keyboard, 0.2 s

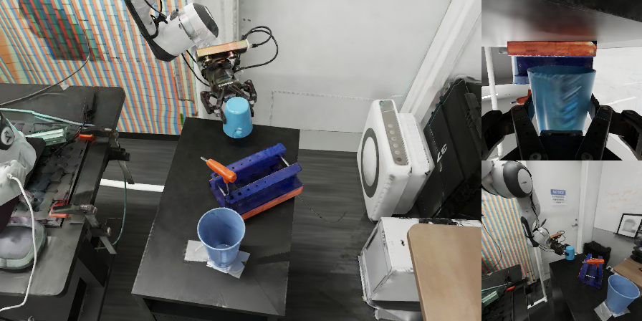R -7 734 683, 34 8 -94, 94 1 35, 69. Camera 821, 0 80 60, 100 0 0

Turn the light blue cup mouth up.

> d1 r4 i1 l5 x41
